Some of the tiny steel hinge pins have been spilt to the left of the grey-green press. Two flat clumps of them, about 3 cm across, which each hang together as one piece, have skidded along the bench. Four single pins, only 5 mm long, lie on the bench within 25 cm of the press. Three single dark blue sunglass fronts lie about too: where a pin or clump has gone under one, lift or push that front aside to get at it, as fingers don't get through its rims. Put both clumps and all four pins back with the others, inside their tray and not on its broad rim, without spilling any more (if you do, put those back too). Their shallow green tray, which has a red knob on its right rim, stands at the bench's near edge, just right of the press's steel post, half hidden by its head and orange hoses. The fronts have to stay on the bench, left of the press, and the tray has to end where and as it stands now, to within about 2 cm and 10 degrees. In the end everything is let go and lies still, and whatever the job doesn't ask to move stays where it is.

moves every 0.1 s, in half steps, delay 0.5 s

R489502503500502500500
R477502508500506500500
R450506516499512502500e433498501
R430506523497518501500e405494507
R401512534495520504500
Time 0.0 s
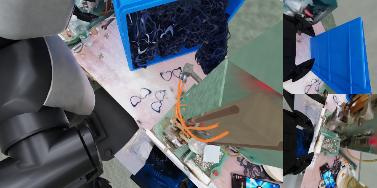C574 R561683203527583548588500452093e463637205 L452646396579556523525504403092e343612321

R390512542497522505500
R393510553496524503500e357438482
R393510557495524504500e359400437
R387514572493518512500
R399510583491516511500
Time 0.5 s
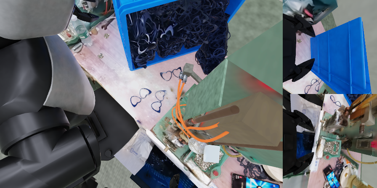C574 R548684208532584543581500441093e447634206 L452646396579556523525504403092e343612321

R421504589495514509500e452448483
R432504581498512508500
R458500559498506503500
R472500542500504504500
R489500516
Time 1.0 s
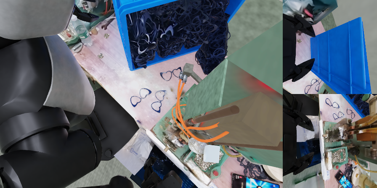C574 R524687223538588531564499424093e421621204 L452646396579556523525504403092e343612321

R500498509e501494489
Re501494489
R500500496
hold
hold
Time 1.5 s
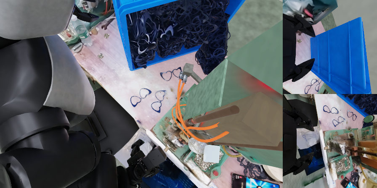C574 R513688236535590526559501419093e415616203 L452646396579556523525504403092e343612321

hold
hold
R497504510501502498495
R496508519
R491520545504506497483
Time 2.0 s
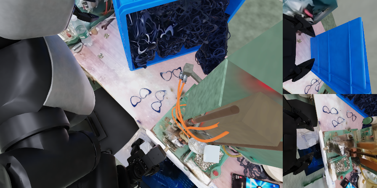C574 R514687236535590526559500419093e415616203 L452646396579556523525504403092e343612321

R488528562504510493485
R478538589506510494469
R472546599507512495475
R473548611508514493464
R472548608506514494474
R474542600507510495470
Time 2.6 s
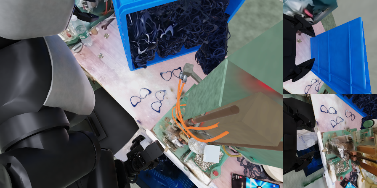C574 R513690244541588525555499416079e414616205 L452646396579556523525504403092e343612321

R477536586507508495480e513520510
R483526555504506497484e516516500
R486518538503502499491
R497506517501500498495
R497504505e507504495
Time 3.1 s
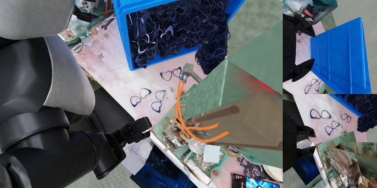C574 R509701268551583523543499410033e413617207 L452646396579556523525504403092e343612321

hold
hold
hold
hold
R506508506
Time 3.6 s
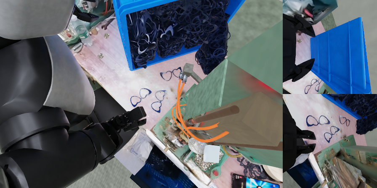C574 R506705276553582523540500408017e415619208 L452646396579556523525504403092e343612321

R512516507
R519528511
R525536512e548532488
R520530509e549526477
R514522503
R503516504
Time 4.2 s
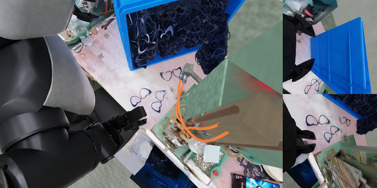C574 R507706277553582523541500409016e418621208 L452646396579556523525504403092e343612321

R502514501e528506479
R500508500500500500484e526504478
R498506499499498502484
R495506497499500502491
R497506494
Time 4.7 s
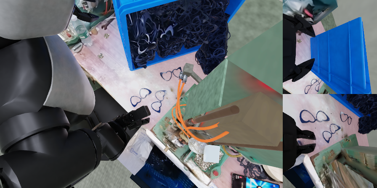C574 R511713278553582523540500408016e425626206 L452646396579556523525504403092e343612321

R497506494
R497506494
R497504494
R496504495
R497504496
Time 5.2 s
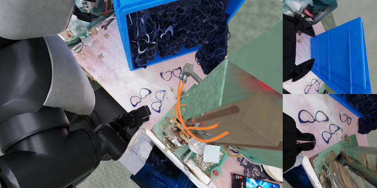C574 R512713279553581524540501408000e428626203 L452646396579556523525504403092e343612321

R497504496
R496504495
R496504495
R497504496
R497504496
R496504495
R496504495
R497504496
R497504496
R496504495
R494490494
R492476493
R492448498500498500514e512486466
R494424503504494497505e518480455
R491446520505478496505
R484476528505466496500
R479494538505452496506
R478502547506442494506
R482504545506444494509
R481506538505450496507
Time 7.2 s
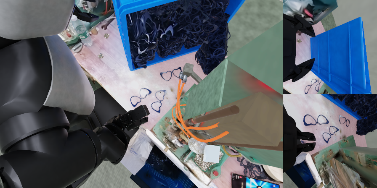C574 R508704278551582527546500411004e432623196 L452646396579556523525504403092e343612321

R488502530504466497506
R493500521502480497500
R497496514504490497500
R497494510
R499494506
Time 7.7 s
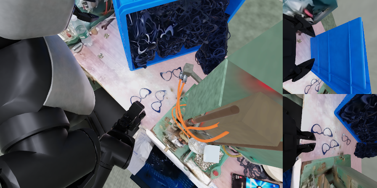C574 R502705288535579550581501442013e448620184 L452646396579556523525504403092e343612321

R499494506
R499494506
R499494506
R500496504
R500496504
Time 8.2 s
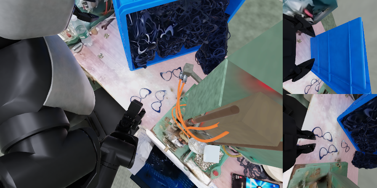C574 R501706290532578554586500449016e455619182 L452646396579556523525504403092e343612321

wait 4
R503508506
R507516513
R512526520
R515532527
R513530521
R509522512
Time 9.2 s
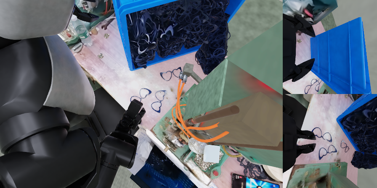C574 R501706291531578555586500450016e455620183 L452646396579556523525504403092e343612321

R506516506
R503514504
R502510501500500500485
R500506500499500502485
R500506496497500501491
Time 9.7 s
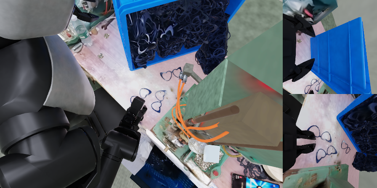C574 R504712295531578555586500450016e457625187 L452646396579556523525504403092e343612321

R500504496
R500504496
R500506496
R500504496
R500504496
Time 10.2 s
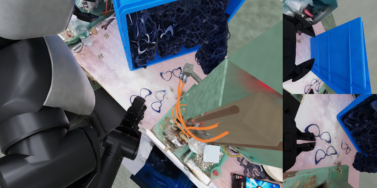C574 R504713296531577555587501450004e457626189 L452646396579556523525504403092e343612321

R500504496
R499504497
R499504497
R500504496
R500504496
R500504496
R500504496
R499504497
R499504497
R500504496
R498504495
R498490495
R497476494
R496444486500502500498
R500420479503504499498
R502428446503510499498
R501448411500516500498
R498460384496518503498e435404443
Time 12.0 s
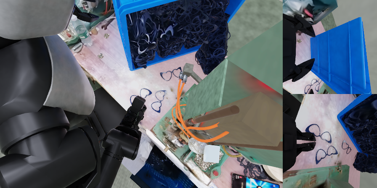C574 R503712295531579553587500450004e456624187 L452646396579556523525504403092e343612321

R498462375496520503498e429392451
R512466372497520501498
R521470372496518503498
R542474372497516501498
R554476374498514499498
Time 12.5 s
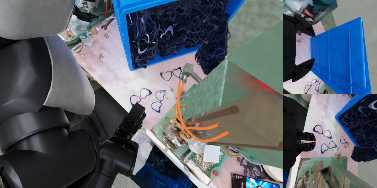C574 R503698278535579550581501442004e449610177 L452646396579556523525504403092e343612321

R564482373497512498498
R566482377498512499498e468474508
R585482389499508497498e488500505
R602482399501504494498
R622480424502496492498
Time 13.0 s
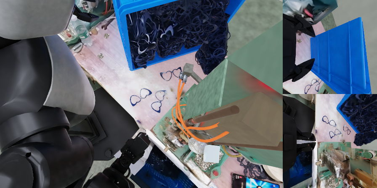C574 R510691246541580543571502430004e437588169 L452646396579556523525504403092e343612321

R628482439504492493498
R637480460505488491498e582544488
R638486467505488491498e588548494
R640486503507488488498
R637490530509488489498
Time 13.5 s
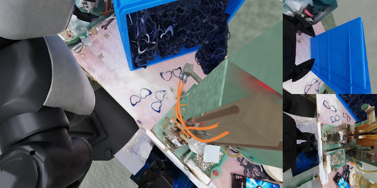C574 R531688219543580542568502427004e439586169 L452646396579556523525504403092e343612321

R619496562509488491498
R612498574509488491498
R585508570508490493498
R564516554505494496498e560538531
R542530544e543540531
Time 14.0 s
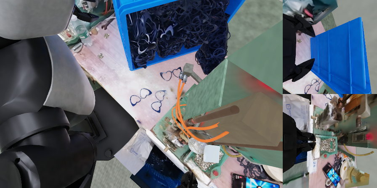C574 R564686215543575550575501434004e461595168 L452646396579556523525504403092e343612321

R535532545
R523530533
R519522527
R512510516
R506500510
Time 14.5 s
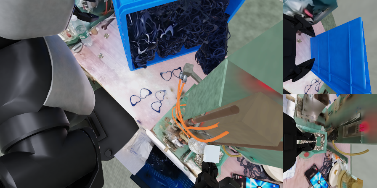C574 R584690228543571556579501439004e481603173 L452646396579556523525504403092e343612321

R503496506
R502496505
R502496505
R502496505
R500496504
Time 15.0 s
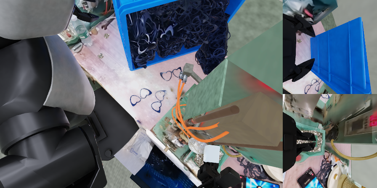C574 R587696232543571556579501439004e486608177 L452646396579556523525504403092e343612321

R500498504
hold
hold
hold
R500498500500500500514
R500500500500500500514
R500500500500500500510
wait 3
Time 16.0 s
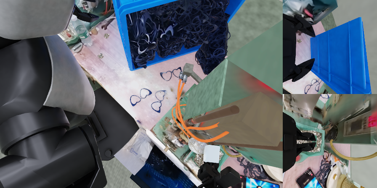C574 R587696233543571556579501439005e486608177 L452646396579556523525504403092e343612321

hold
R495488493
R490478485
R471458466
R454444451497502501500
R422460434494504503500
R401480427493508505500
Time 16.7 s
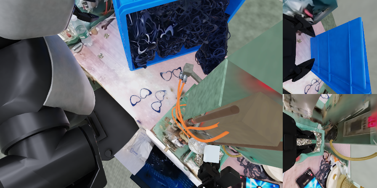C574 R587695233543570556579501439015e484606176 L452646396579556523525504403092e343612321

R381498429492512510500
R379498442491512509500e378478494
R373500477492510507500e378482505
R371500510494512506500
R370504535496510507500
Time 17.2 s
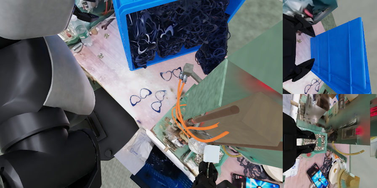C574 R572686220544573553577500436015e469598170 L452646396579556523525504403092e343612321

R371508547496510507500
R382512572497510505500e413486534
R390512590499508506500e425498536
R417510616500504504500
R435512629501504503500
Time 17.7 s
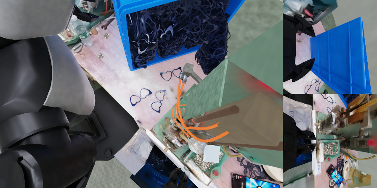C574 R541686216545579543569500428015e441593170 L452646396579556523525504403092e343612321

R449508641
R452510643503500504500
R465512645
R475510651
R487516651507498499500
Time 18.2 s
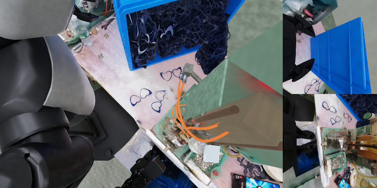C574 R518690238545582535563498423015e427595177 L452646396579556523525504403092e343612321

R496520651507498499500
R504522649504496500500
R507522648504494500500
R511522646504494497500
R507524644
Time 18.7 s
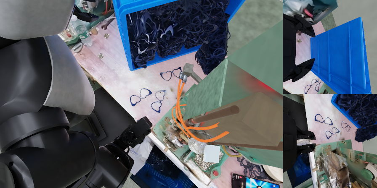C574 R509695271544583535563499422015e431615190 L452646396579556523525504403092e343612321

R505522631
R506518616503496499500e555534574
R505514578e554522539
R505508549
R500506521
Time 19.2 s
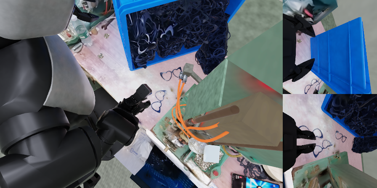C574 R510702306544582537565500424015e441636213 L452646396579556523525504403092e343612321

R498500508
R500500500
hold
R506508506
R510516510
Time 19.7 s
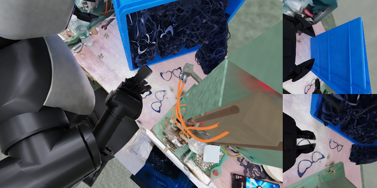C574 R511705324543581539566501425015e449642227 L452646396579556523525504403092e343612321

R514526519e540506502
R518534526e550508505
R519532515
R510524510
R502518505
R501516503e533500486
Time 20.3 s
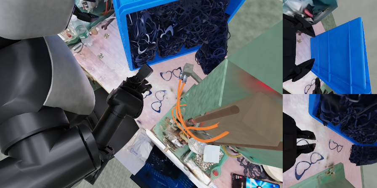C574 R513707327543581539565501424015e451643228 L452646396579556523525504403092e343612321

R499508502500498500485e531500485
R502504497498496499485
R499504497500498500491
R497504496
R497504496
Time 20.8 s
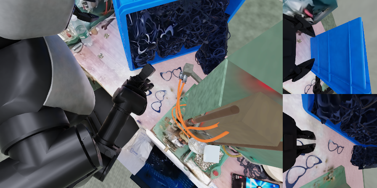C574 R515713330543581539565501424015e458644229 L452646396579556523525504403092e343612321

R497504498
R497504498
R497504498
R498502499
hold
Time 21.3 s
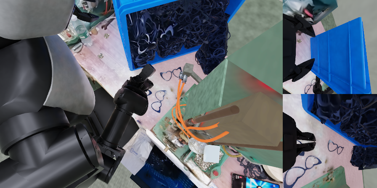C574 R516713329544581540566501425004e461644227 L452646396579556523525504403092e343612321

R498502499
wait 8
R497490498
R495476497
R497448489
R503422486e506498481
R500434454e503490449
R496456425502504497497
R487472392
R482474380
R483476369500504500497
